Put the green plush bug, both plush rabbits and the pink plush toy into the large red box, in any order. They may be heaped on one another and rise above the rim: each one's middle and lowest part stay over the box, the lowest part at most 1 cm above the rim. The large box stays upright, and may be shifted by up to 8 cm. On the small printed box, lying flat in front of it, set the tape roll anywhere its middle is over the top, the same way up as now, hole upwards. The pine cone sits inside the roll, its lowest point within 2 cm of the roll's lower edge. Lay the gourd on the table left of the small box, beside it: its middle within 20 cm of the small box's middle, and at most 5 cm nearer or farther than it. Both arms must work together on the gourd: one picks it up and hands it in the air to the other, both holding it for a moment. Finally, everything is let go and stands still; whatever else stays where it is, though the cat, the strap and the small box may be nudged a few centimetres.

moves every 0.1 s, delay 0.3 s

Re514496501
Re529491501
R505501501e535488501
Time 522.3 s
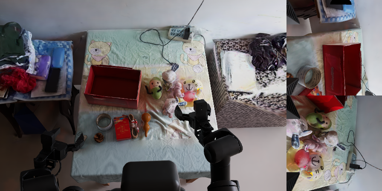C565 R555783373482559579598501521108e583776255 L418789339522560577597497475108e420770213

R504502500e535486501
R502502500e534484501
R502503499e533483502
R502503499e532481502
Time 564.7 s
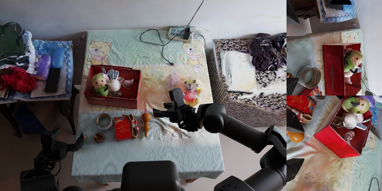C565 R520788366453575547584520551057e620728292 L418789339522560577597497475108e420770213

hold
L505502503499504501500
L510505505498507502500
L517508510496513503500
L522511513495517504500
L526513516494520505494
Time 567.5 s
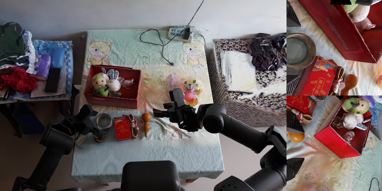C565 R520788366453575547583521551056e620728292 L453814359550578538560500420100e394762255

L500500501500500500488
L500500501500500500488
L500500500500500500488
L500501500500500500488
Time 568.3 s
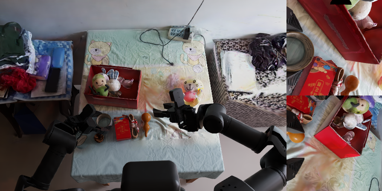C565 R520788366453575547583521551056e620728292 L453816360550578538560501420078e396763257

L500491497500499500494
L500481494500498500494
L503469491500498499504
L506464489500497499500
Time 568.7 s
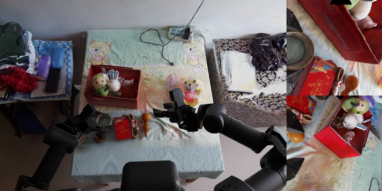C565 R520788366453575547583521551056e620728292 L453815359549578538561500421078e395762256

L515469491501496500500
L523477492501496500500
L537488492501495499500
L546495494501493499500
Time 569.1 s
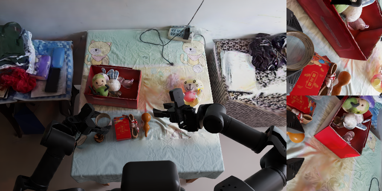C565 R520788366453575547583521551056e620728292 L457802355547578541566500425078e398764256

L546503493500495499500
L538506495500497499500
L522511497
L512513498500499499500
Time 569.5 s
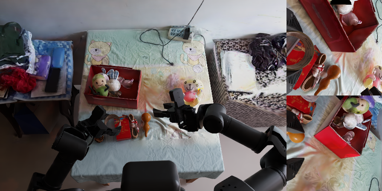C565 R520788366453575547583521551056e620728292 L471801353543578545572500430078e406770258

L502510500
L502505498
hold
hold
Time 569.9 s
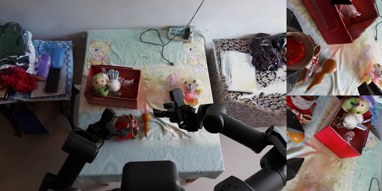C565 R520788366453575547583521551056e620728292 L477805352543578546573500432078e412774257

L500500500500500500518
L500500500500500500518
L497493497500500500515
L493485493500500500507
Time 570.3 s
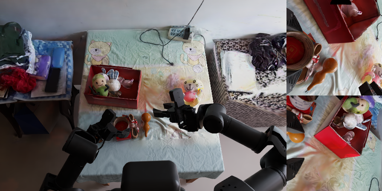C565 R520788366453575547583521551056e620728292 L477805352543578546573500432084e412774257

L490476489
L488472487
L491476490
L489483495e465474513
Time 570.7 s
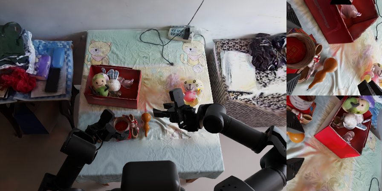C565 R520788366453575547583521551056e620728292 L474799348544577546573499432095e408771257

L491489501e477481513
L492493504e488489508
L495496504
hold
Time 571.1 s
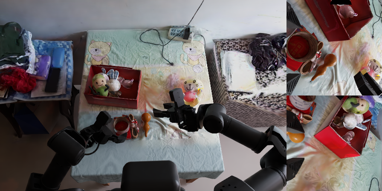C565 R520788366453575547583521551056e620728292 L472794345543578546573500432095e402767259

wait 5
L492502497
L484504493500499501500
L471508486499497501494
L465509481499497501494e467472461
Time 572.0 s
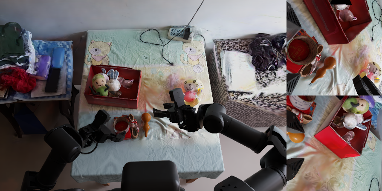C565 R520788366453575547583521551056e620728292 L470793346543577546573500432095e398764257

L456512478498497502488e463462453
L451514476498496502488
L456513477498496501488
L463512479498497501488
